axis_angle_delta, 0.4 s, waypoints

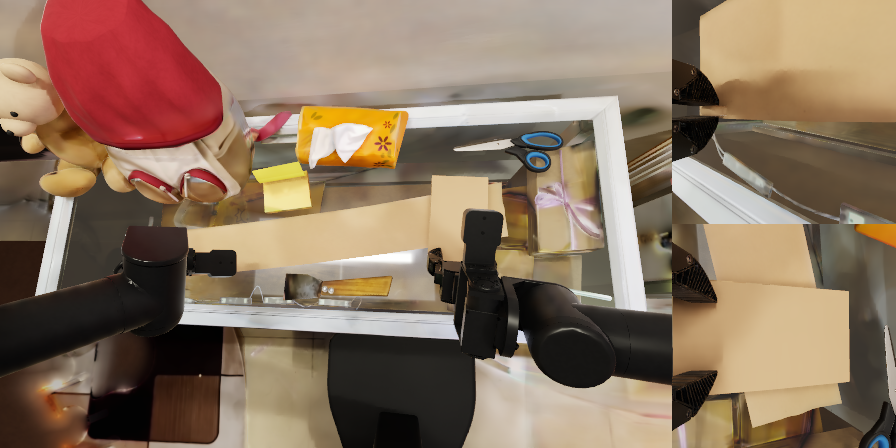R 391 -112 18, 42 -4 -90, -8 -100 1, 61. L 342 508 21, -6 56 -82, -99 -10 0, 9. Camera 306 -3 723, 20 18 -96, 4 -98 -17

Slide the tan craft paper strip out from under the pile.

right position: 0.0 0.0 -0.1; rotation: 0.43 -0.59 -0.68 0.1; gripper: 6.0
left position: -1.3 13.3 0.2; rotation: 0.93 -0.36 -0.12 0.6; gripper: 0.0
